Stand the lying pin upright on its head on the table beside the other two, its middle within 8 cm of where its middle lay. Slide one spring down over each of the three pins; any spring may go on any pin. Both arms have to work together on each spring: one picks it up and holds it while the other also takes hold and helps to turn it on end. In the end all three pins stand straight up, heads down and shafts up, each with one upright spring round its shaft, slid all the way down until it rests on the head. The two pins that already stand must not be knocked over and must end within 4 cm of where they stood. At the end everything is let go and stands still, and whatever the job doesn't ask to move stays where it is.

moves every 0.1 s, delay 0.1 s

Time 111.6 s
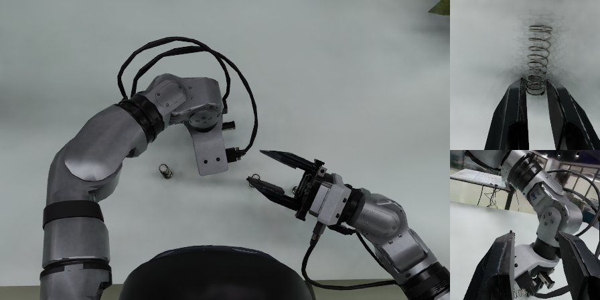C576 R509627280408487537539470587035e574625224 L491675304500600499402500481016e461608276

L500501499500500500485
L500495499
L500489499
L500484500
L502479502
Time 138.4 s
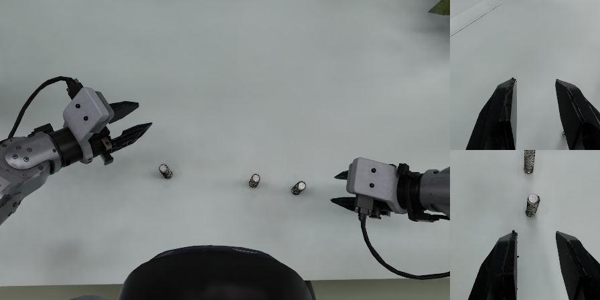C576 R542653276436576514520499598031e584599228 L470640303573544552558499419032e421596240

R502499502
R502499502
hold
hold
hold
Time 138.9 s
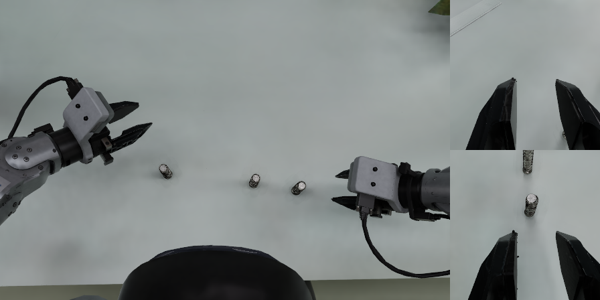C576 R543652276436575514520499598031e584600228 L470640303573544552558499419032e421596240

hold
hold
hold
hold
hold
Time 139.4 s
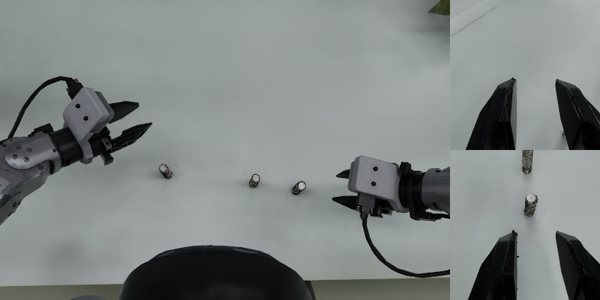C576 R543652276436576514521499598031e584600228 L470640303573544552558499419032e421596240

hold
hold
hold
hold
hold
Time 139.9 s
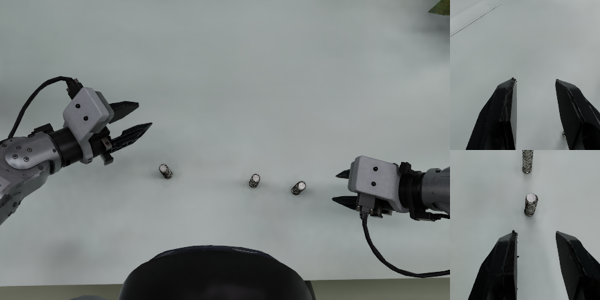C576 R543652276436575514521499598031e584600228 L470640303573544552558499419032e421596240

hold
hold
hold
hold
hold
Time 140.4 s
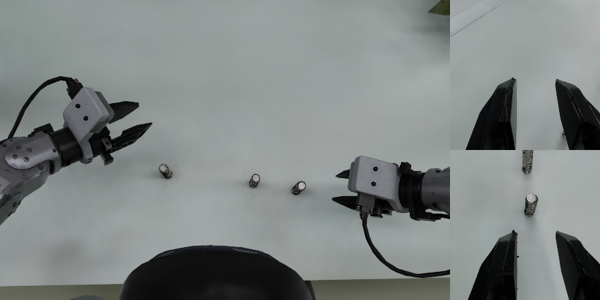C576 R543652276436575514521499598031e584600228 L470640303573544552558499419032e421596240

done
